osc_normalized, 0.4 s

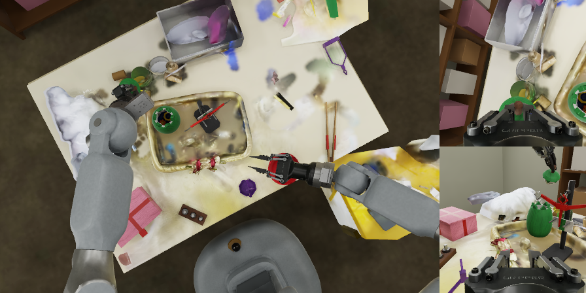R 441 -205 137, 61 74 -28, 77 -64 0, 27. L 786 -1 238, 49 -20 -85, -87 -19 -46, 13. Camera 469 -108 1263, 5 -3 -100, -47 -88 0

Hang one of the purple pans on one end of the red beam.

[-0.209, -0.033, -0.038, 0.010, 0.000, 0.248, 0.46, 0.000, 0.000, 0.000, 0.000, 0.000, 0.000, 1.00]
